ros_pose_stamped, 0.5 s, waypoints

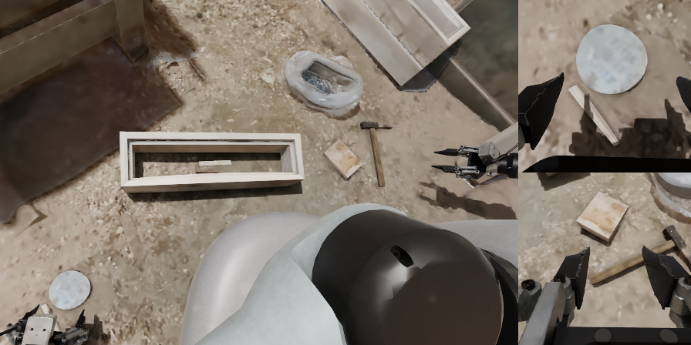R 417 -346 233, 15 70 -70, 98 -21 0, 45. L -124 551 89, 55 3 -84, 4 -100 -1, 91. Camera -17 368 991, 32 -22 -92, 14 -95 28
right_pose: {position: {x: 0.4168, y: -0.3461, z: 0.2331}, orientation: {x: -0.718, y: -0.580, z: -0.301, w: 0.241}}
right_gripper: {position: 0.0449}
left_pose: {position: {x: -0.1235, y: 0.5513, z: 0.0888}, orientation: {x: -0.958, y: -0.019, z: -0.286, w: 0.011}}
left_gripper: {position: 0.0906}

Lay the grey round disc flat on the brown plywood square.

right_pose: {position: {x: 0.4166, y: -0.3464, z: 0.2336}, orientation: {x: -0.718, y: -0.579, z: -0.301, w: 0.241}}
right_gripper: {position: 0.0454}
left_pose: {position: {x: -0.1080, y: 0.5557, z: 0.0288}, orientation: {x: -0.938, y: -0.038, z: -0.342, w: 0.039}}
left_gripper: {position: 0.0920}
